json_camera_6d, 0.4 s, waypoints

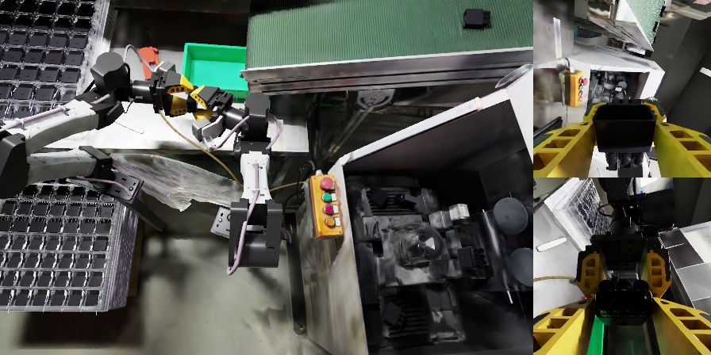R -181 -189 808, -91 -40 12, 14 -56 -82, 50. L -202 -211 819, 99 5 15, 15 -55 -82, 50. Camera 956, 10 -32 -94
{"right": {"position": [-0.181, -0.189, 0.808], "rotation": [-0.393, 0.724, -0.567, 0.144, -0.560, -0.816], "gripper": 0.050}, "left": {"position": [-0.202, -0.211, 0.819], "rotation": [-0.040, -0.834, 0.551, 0.155, -0.550, -0.821], "gripper": 0.050}}

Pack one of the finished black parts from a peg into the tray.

{"right": {"position": [-0.180, -0.189, 0.808], "rotation": [-0.392, 0.725, -0.566, 0.144, -0.560, -0.816], "gripper": 0.080}, "left": {"position": [-0.202, -0.211, 0.819], "rotation": [-0.046, -0.831, 0.554, 0.154, -0.554, -0.818], "gripper": 0.008}}
